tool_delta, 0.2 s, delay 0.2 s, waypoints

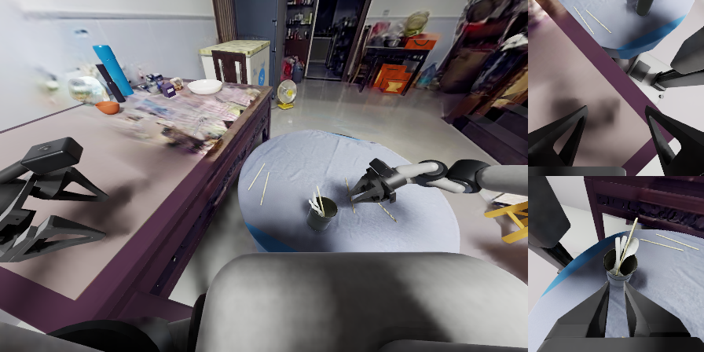R 274 388 289, -81 56 -15, -19 -1 98, 22. L -299 246 146, 42 86 27, 54 0 -84, 89. Base. Camera 531, 0 71 70, 100 0 0

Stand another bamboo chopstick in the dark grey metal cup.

R465504484528457473502 L500499500500500500499 B500500500
